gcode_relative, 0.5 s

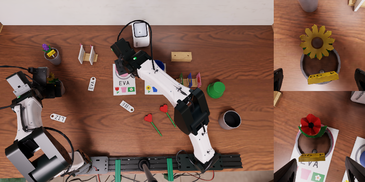R 439 68 137, 45 14 -88, 33 -94 2, 60. L 343 415 119, 57 1 -82, 1 -100 0, 91. Camera 32 51 926, 33 -3 -94, -2 -100 3

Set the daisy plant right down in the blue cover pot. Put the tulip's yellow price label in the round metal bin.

T1 G91 G1 X-2.0 Y-1.6 Z0.1 A-0.5 B0.5 C-0.1 S60.3
T2 G91 G1 X0.0 Y0.0 Z0.0 A0.0 B0.0 C0.0 S91.8
